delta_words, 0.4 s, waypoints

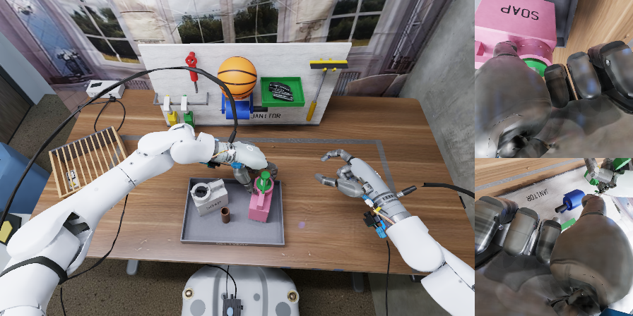R 226 623 345, -74 58 35, -43 0 -90, 47, tips -61 -131 236, -58 -188 238, -27 -138 139, -6 -140 136, 14 -147 129. L 68 722 347, 17 97 -20, 74 1 68, 55, tips -66 124 239, -67 194 239, -27 136 142, -7 138 139, 12 145 130. Camera 853, -1 85 52, 100 1 0

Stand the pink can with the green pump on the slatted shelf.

R down 1 tipaway 0 open 2t500499500i500501500 L right 1 up 24 away 4 tipaway 1 close 43i500500500
